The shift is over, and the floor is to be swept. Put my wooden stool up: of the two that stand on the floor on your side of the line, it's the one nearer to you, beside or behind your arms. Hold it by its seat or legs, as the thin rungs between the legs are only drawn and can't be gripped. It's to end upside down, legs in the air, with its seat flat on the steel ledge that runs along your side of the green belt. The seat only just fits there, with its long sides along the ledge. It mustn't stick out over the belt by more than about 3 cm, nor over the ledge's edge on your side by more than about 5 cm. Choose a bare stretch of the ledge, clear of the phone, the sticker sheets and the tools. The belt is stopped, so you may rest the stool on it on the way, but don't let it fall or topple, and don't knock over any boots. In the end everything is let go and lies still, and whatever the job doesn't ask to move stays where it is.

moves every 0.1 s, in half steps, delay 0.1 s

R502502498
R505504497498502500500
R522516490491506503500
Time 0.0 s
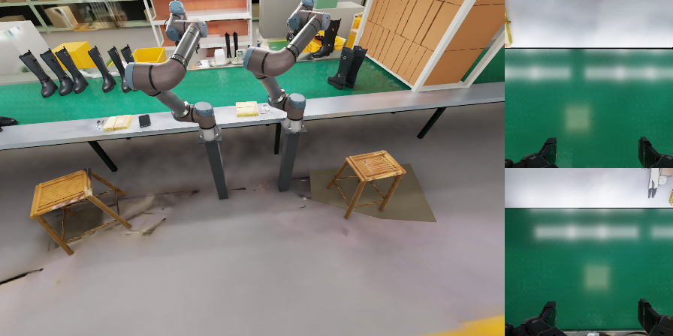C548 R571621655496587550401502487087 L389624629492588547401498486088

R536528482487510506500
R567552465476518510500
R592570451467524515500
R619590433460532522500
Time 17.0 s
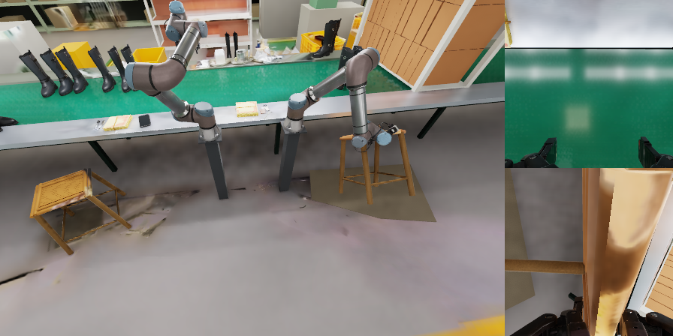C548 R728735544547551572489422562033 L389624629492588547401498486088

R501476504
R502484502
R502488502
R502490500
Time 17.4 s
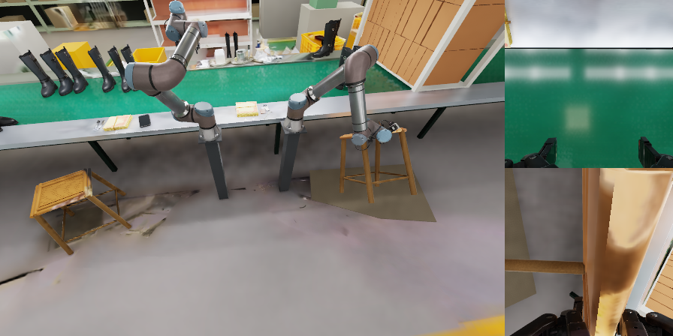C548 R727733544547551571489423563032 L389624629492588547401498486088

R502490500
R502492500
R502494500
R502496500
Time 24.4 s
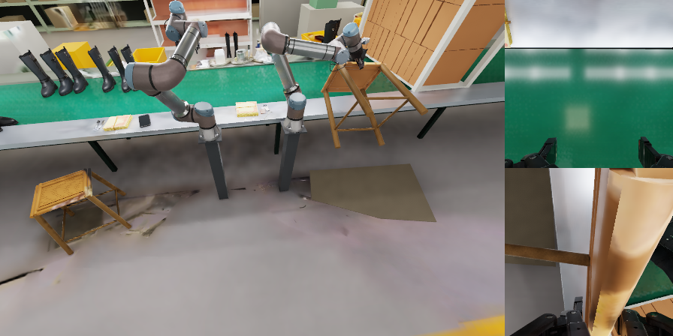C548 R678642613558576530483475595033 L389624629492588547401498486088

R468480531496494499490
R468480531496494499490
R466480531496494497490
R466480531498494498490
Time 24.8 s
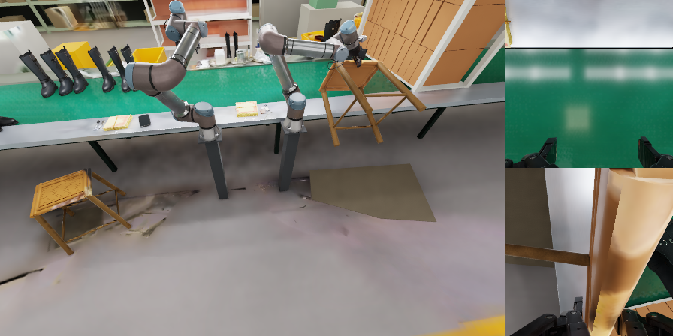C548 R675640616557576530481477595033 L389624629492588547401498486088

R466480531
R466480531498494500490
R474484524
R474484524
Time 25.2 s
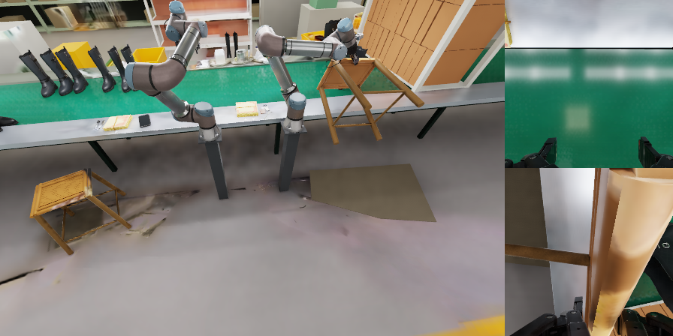C548 R670638620557576531478477595033 L389624629492588547401498486088

R474484524498496500490
R469482525
R467482527498494498490
R467480529498494498490
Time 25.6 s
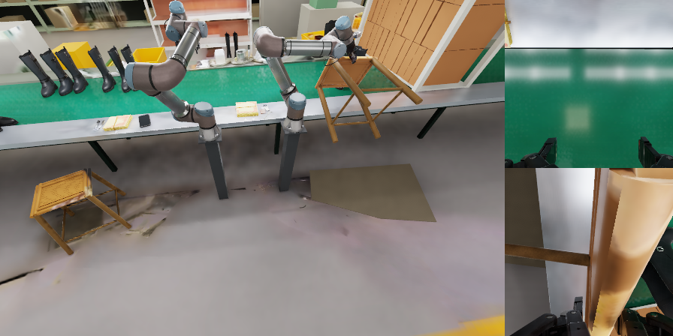C548 R666636623556576532476478595033 L389624629492588547401498486088

R467480529498494498490
R467480529498494498490
R465480528498494500490
R474484522
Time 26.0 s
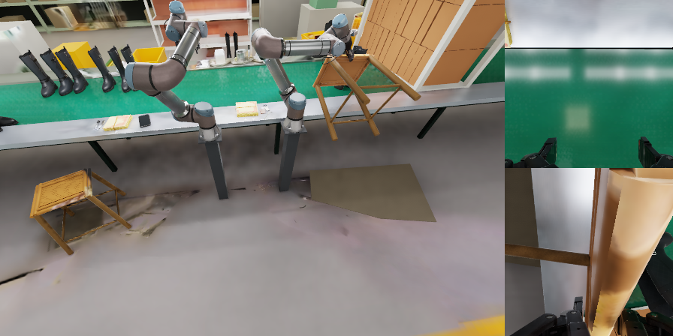C548 R662634627556576533474479594033 L389624629492588547401498486088

R472484522
R472484522498496500490
R469484525498494498490
R467482527498494498490
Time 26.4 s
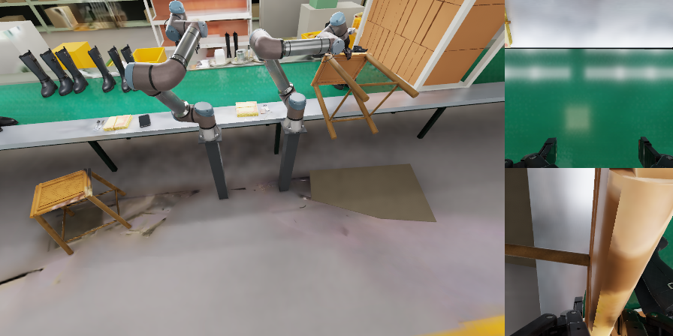C548 R659633630555577534472479594033 L389624629492588547401498486088

R465482528498494498490
R465480528498494500490
R465480528498494500490
R465480528498494500490
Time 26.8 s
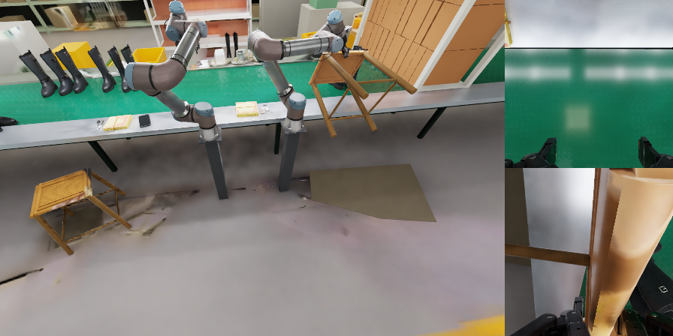C548 R655631633554577534469480593033 L389624629492588547401498486088

R465480528500494500490
R465480526500492498490
R463480526500492498490
R463480526500492498490
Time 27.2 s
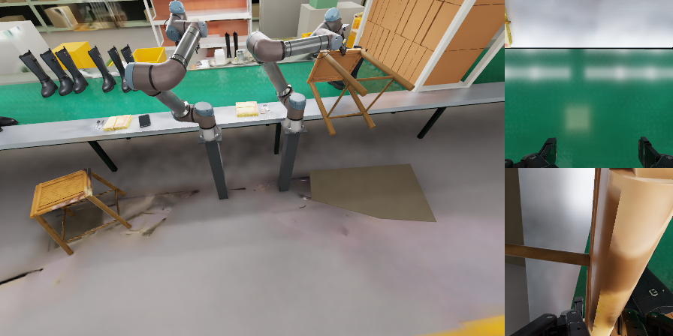C548 R650629637553577536466480592033 L389624629492588547401498486088

R463480526498494500490
R463480528498494500490
R463480528498494500490
R465482526500494500490
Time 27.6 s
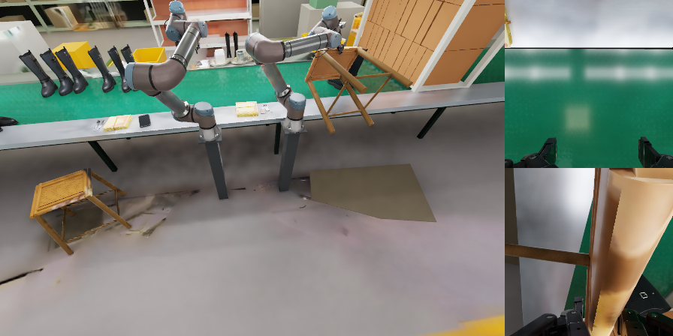C548 R646627640552577537464481591033 L389624629492588547401498486088

R465482526500492500490
R465482526500492498490
R463482526500492498490
R463480526500492498490
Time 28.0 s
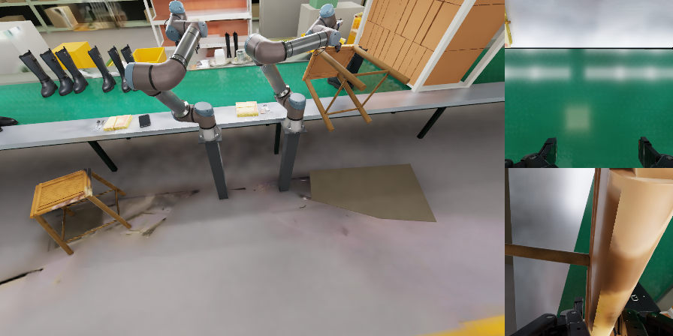C548 R641625643551577539461481590033 L389624629492588547401498486088

R461480526500494500490
R461480526500494500490
R461480526500494500490
R463482524500492500490
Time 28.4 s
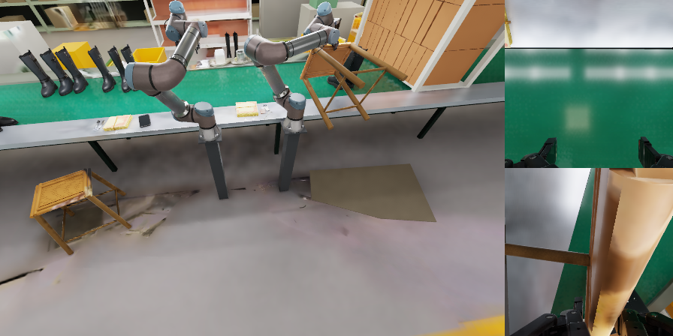C548 R636623646550576541458480589033 L389624629492588547401498486088

R463482524500492500490
R463482524500492500490
R461482524500492500490
R461482524500492498490
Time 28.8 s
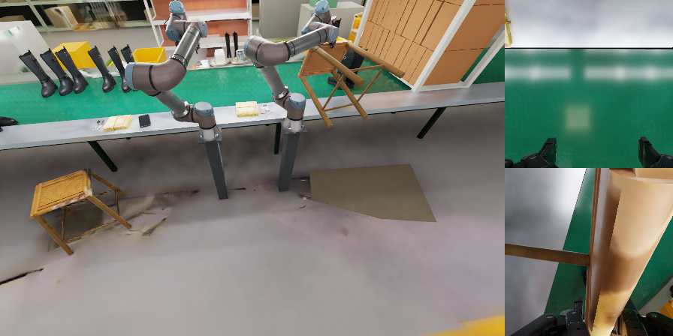C548 R632621649549576542455480587033 L389624629492588547401498486087

R461482524500492498490
R461482524500492498490
R461482524500492500490
R461482524500492500490
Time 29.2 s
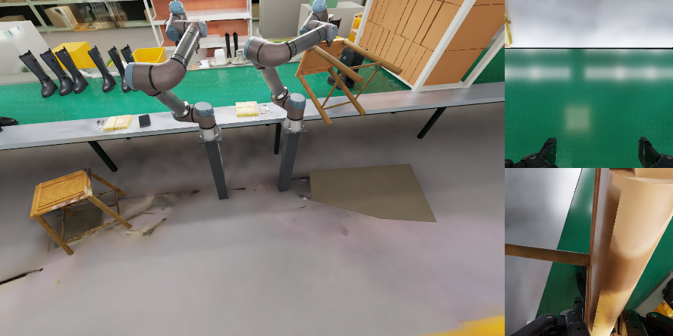C548 R627620652547576544452480585033 L389624629492588547401498486087

R462482522500492500490
R460482522500492500490
R460482522500492500490
R460482522500492500490
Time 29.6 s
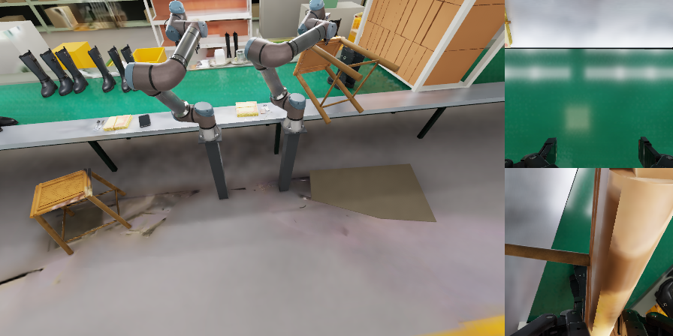C548 R621617656545576546448480583033 L389624629492588547401498486087

R460482522500492500490
R460482520500492500490
R460482520500492500490
R460482520500492500490
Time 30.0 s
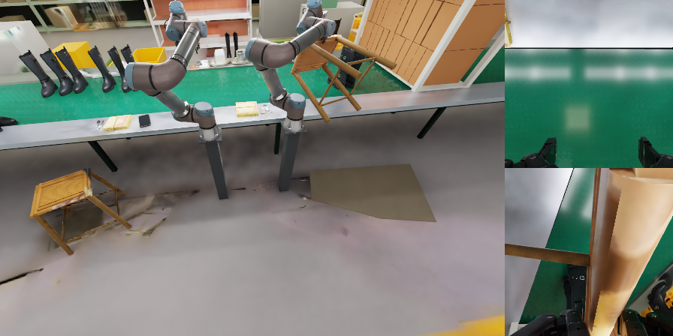C548 R617616658544576548446480582033 L389624629492588547401498486087

R458484519500490500490
R458484519500490500490
R458484519500490500490
R458484519502490500490
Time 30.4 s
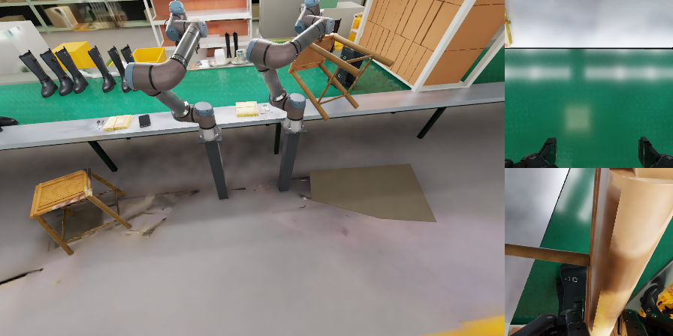C548 R611614661541576550442480579033 L389624629492588547401498486087

R458484517502492500490
R457484517502492500490
R457484517502492500490
R457484517500492500490
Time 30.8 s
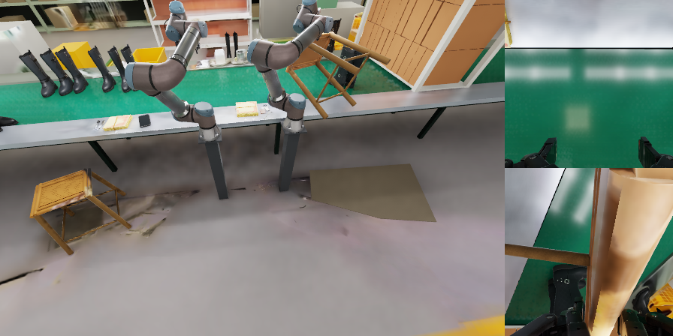C548 R605612663539576552439479577033 L389624629492588547401498486087

R457484517500490500490
R457484515500490500490
R457484515502490502490
R457484515502490502490
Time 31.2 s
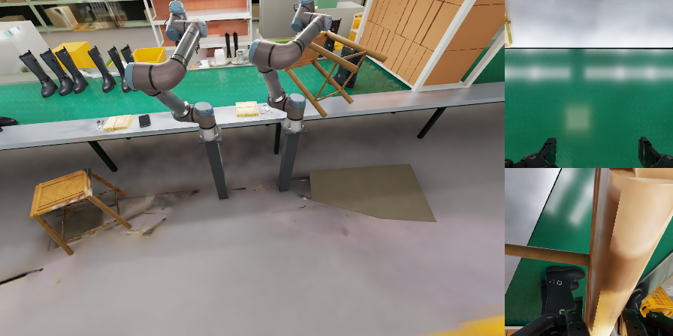C548 R601611664537576553437479574033 L389624629492588547401498486087

R455484515502490502490
R455484515502490502490
R455484515502490502490
R455486515502490500490
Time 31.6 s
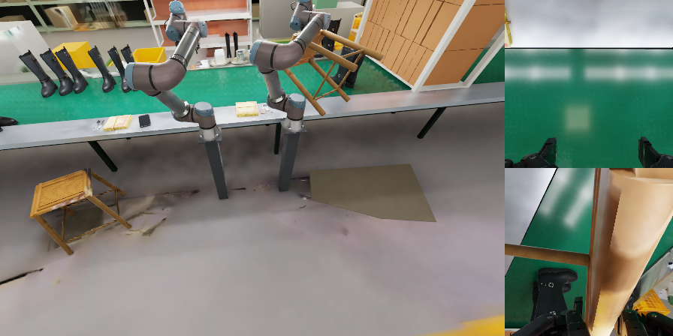C548 R595609666534576556433477571033 L389624629492588547401498486087

R455486513502490500490
R455486513502490500490
R456484511502490502490
R456484511502490502490
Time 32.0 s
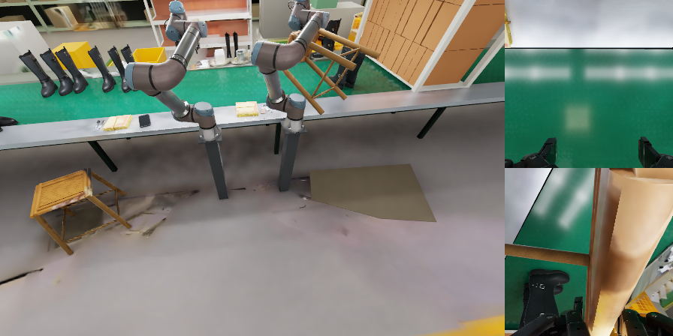C548 R589607668531576558430476568033 L389624629492588547401498486087

R454484510502490502490
R454486510502488502490
R454486510502488502490
R454486510502488502490
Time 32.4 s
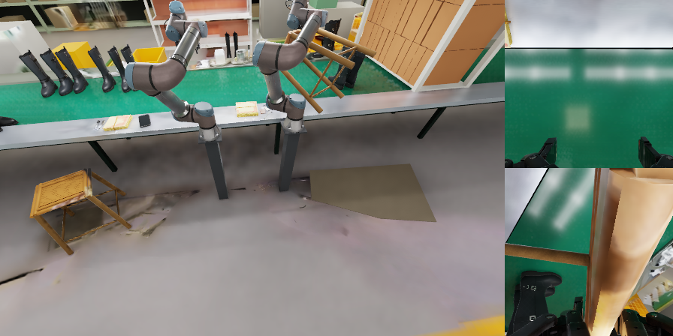C548 R583606669527576560428475564033 L389624629492588547401498486087

R454486510502490502490
R454486508502490502490
R454486508502490502490
R452486508502488502490
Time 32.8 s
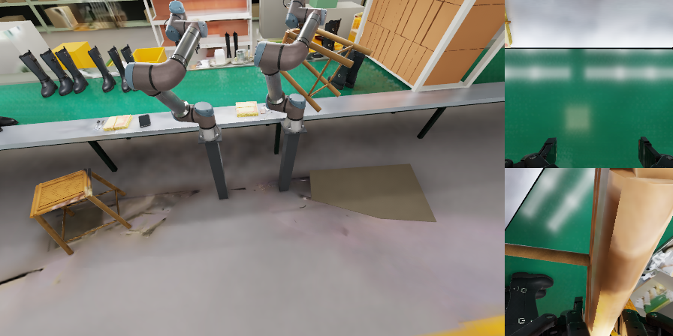C548 R578604670524575561425474561033 L389624629492588547401498486087

R452486508504488503490
R452486508504488503490
R452486508504488503490
R456486507502488502490
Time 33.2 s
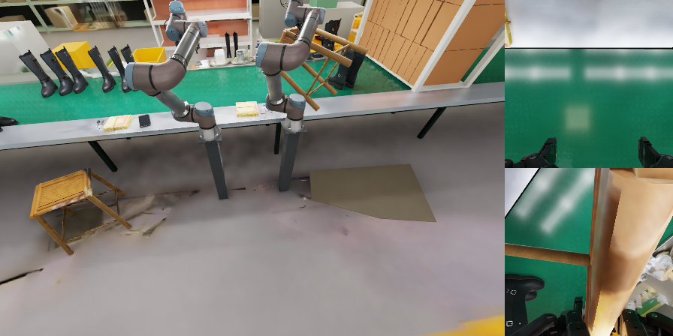C548 R572603671520575563423473557033 L389624629492588547401498486087

R456486507502488502490
R455486504502488502490
R453488504502488502490
R453486504502488502490
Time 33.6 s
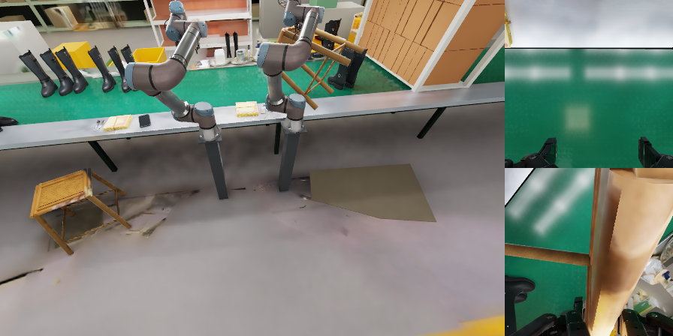C548 R566602672516575565420471552033 L389624629492588547401498486087

R453486504502488502490
R453486504502488502490
R451486504502488502490
R457488505502488502490
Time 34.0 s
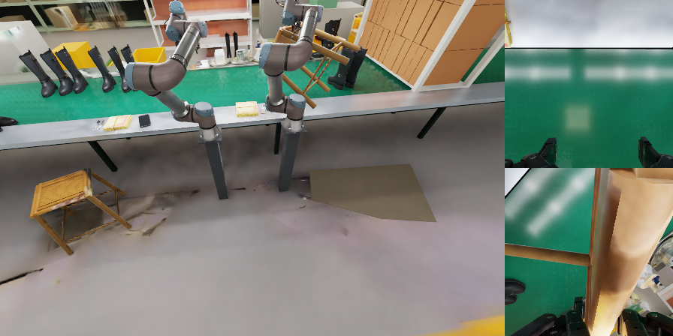C548 R561601672512575566418470549033 L389624629492588547401498486087

R455488502502488502490
R455488502501488504490
R453488502501486504490
R453488502501486504490
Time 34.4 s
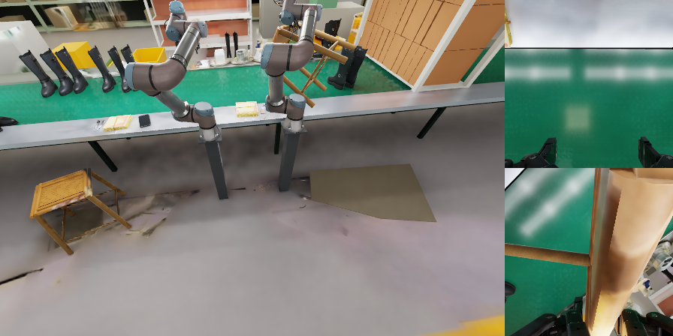C548 R555599672508574567416469544033 L389624629492588547401498486087

R451488502502486502490
R451488502502486502490
R451488502502486502490
R457490501502488502490
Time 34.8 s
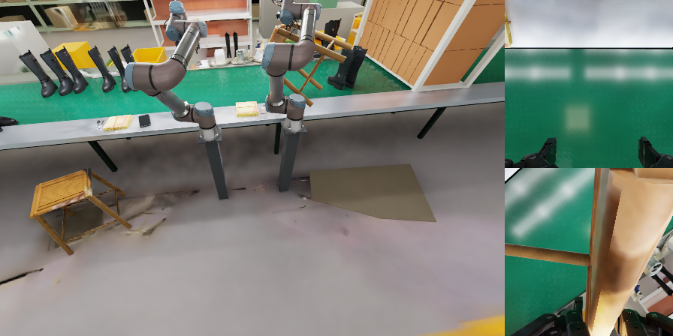C548 R549598672503574567414468539033 L389624629492588547401498486087

R457490501502488502490
R458490499502488502490
R456488498502486502490
R453488500502486502490
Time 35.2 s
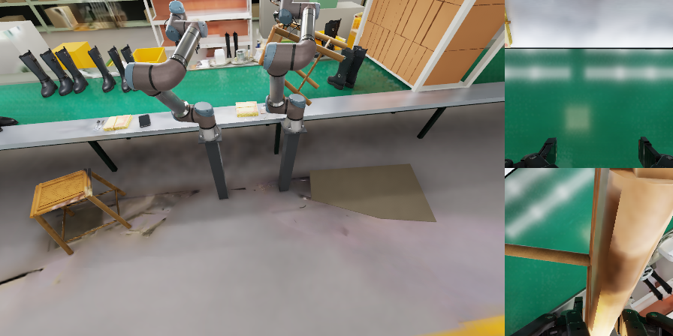C548 R543597672498574568412466534033 L389624629492588547401498486087

R451488500502484502490
R451488500500484502490
R451488500500484502490
R460490499500488502490
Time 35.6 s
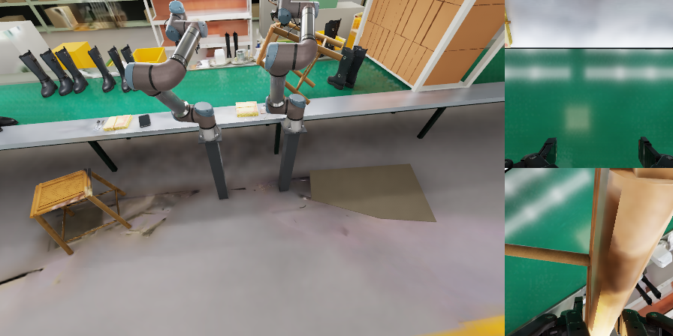C548 R538596672493573568411465528033 L389624629492588547401498486087

R460492499502488502490
R458492497502488502490
R456492497502486502490 L500498500
R454488498502486502490 L498498502
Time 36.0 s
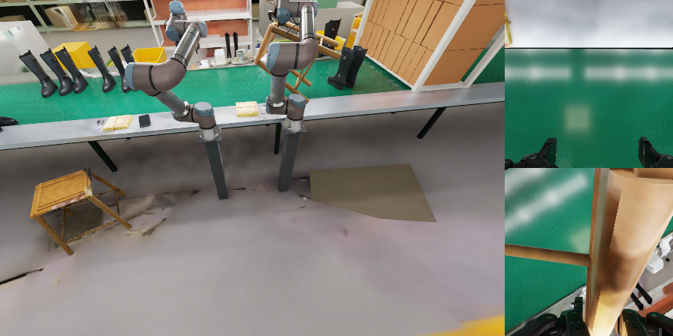C548 R533596672489573567410465524032 L389624629492588547401498486087

R452488498502484502490
R452488498501484504490
R450488497501484504490
R462492498500488502490
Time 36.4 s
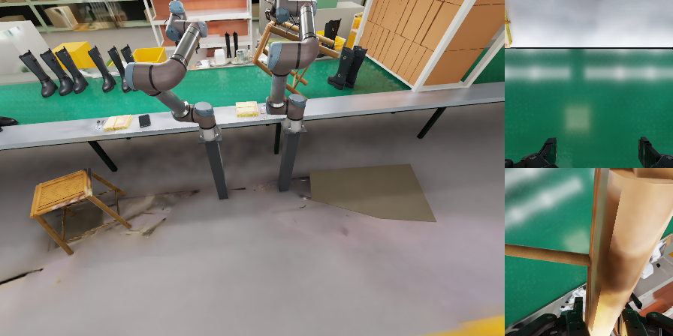C548 R527594671484573567409463518032 L388624629492588547401498486087

R460492497500488502490 L498494502
R460492497500488502490 L495492503502498500500
R456492497500486502490 L495490505
R454492494500484502490 L493490505502496500500
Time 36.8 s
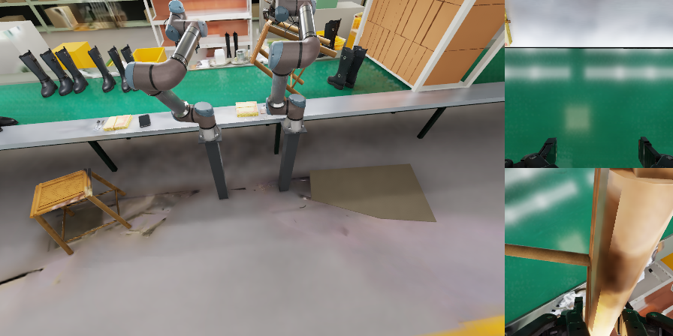C548 R522594671479573565408462512032 L388623629492588547401498486087

R452492494500484502490 L491488505
R450492494500484502490 L491488505504496501500
R452492496500484502490 L491488505
R452492496502484502490 L489484506504496499500
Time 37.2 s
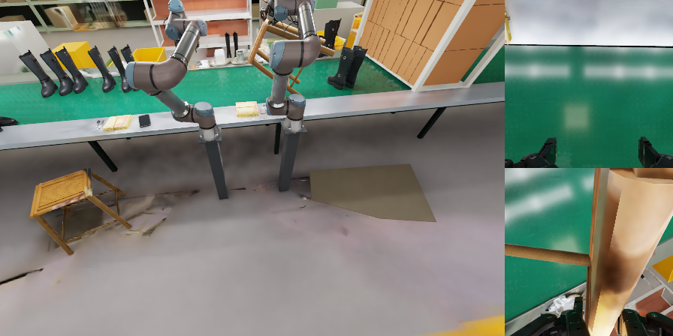C548 R516593670474573564408462506032 L387622630491587548401498484087

R452492494502484502490 L486480510504494499500
R450492494502482502490 L484476511504494499500
R450490494500482502490 L484474511506494499500
R450490494500482502490 L482474511506494499500
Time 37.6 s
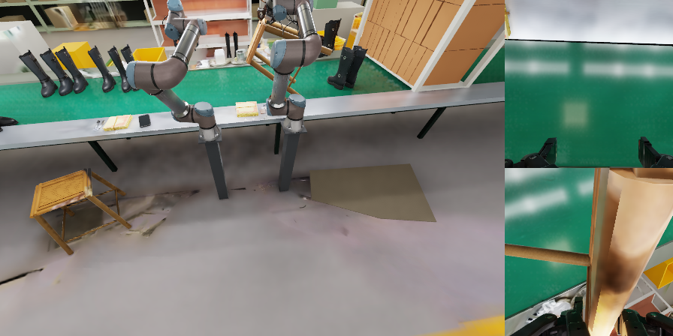C548 R511593669470572562408461501032 L386619631490587549402499482087

R450490494500482502490 L482474511506494499500
R452492494500484502490 L482476511506494499500
R452494494500484502490 L482472513506494499500
R452494494500484502490 L479468515506494501500
